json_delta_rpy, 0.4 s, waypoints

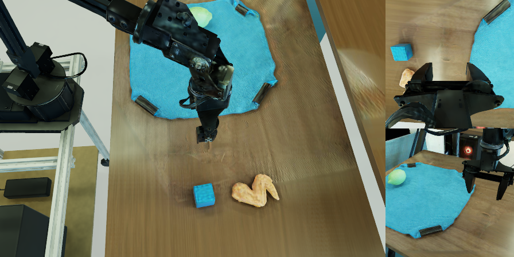R 298 -110 83, -1 0 -100, -15 99 0, 55. Camera 285 -350 530, 0 45 -89, 100 -1 -1

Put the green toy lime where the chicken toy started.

{"arm": {"position": {"x": -2.3, "y": 158.5, "z": 2.7}, "rotation": {"roll": 0.2, "pitch": -0.3, "yaw": -3.6}, "grip": 1.00}}
